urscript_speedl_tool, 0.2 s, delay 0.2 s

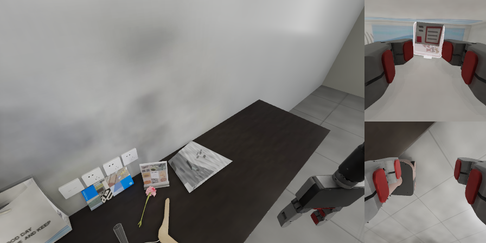R 420 668 271, 0 100 3, 100 0 2, 106. L -678 893 268, -3 100 4, -75 1 -66, 48. Base. Camera 936, 0 62 79, 100 0 0

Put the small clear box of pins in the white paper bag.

speedl(in_tool([0.000, 0.000, 0.000, 0.00, 0.00, 0.00]), a=5) # right
rq_move(0) # right
speedl(in_tool([-0.001, -0.001, 0.009, 0.00, 0.00, 0.00]), a=5) # left
rq_move(142) # left
set_base([0.000, 0.000, 0.00])
